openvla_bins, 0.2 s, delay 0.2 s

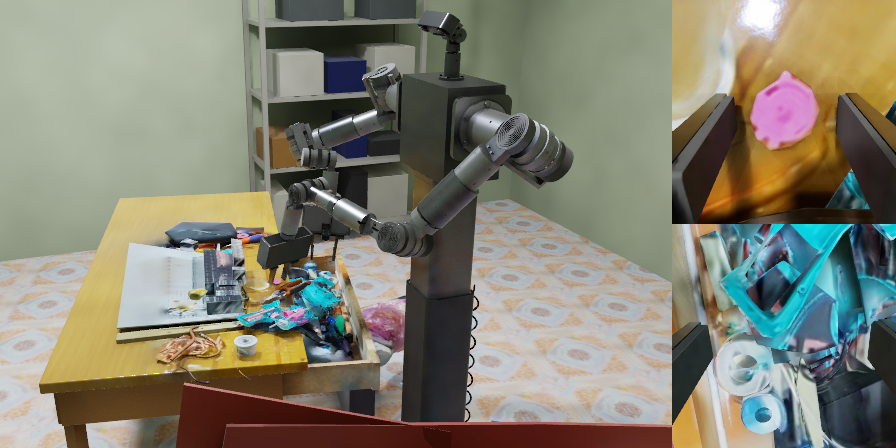R -41 100 2153, -10 99 12, -99 -9 -9, 61. L -169 157 2012, -22 80 56, 76 -22 61, 38. Camera 855, 0 -94 -34

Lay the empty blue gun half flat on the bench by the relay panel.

128 128 128 128 128 128 193 134 120 122 130 140 142 198
